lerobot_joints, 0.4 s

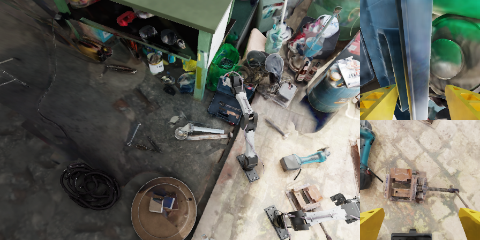R joints -12 77 97 -85 -5 -12, 271 -242 374, 44 0 -90, 3 -100 1, 94. L joints 79 139 135 -40 30 -65, 199 798 253, 61 51 -61, 45 41 79, 57. Camera -633 -22 1775, 17 41 -90, 93 -38 0
{"right_j1.pos": -11.8, "right_j2.pos": 76.8, "right_j3.pos": 97.1, "right_j4.pos": -84.6, "right_j5.pos": -4.6, "right_j6.pos": -11.9, "right_grip.pos": 100, "left_j1.pos": 79.1, "left_j2.pos": 138.9, "left_j3.pos": 134.7, "left_j4.pos": -40.3, "left_j5.pos": 30.4, "left_j6.pos": -65.0, "left_grip.pos": 61}

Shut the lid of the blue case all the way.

{"right_j1.pos": -11.8, "right_j2.pos": 76.8, "right_j3.pos": 97.1, "right_j4.pos": -84.6, "right_j5.pos": -4.6, "right_j6.pos": -11.9, "right_grip.pos": 100, "left_j1.pos": 81.2, "left_j2.pos": 129.7, "left_j3.pos": 114.1, "left_j4.pos": -31.4, "left_j5.pos": 30.5, "left_j6.pos": -63.4, "left_grip.pos": 50}
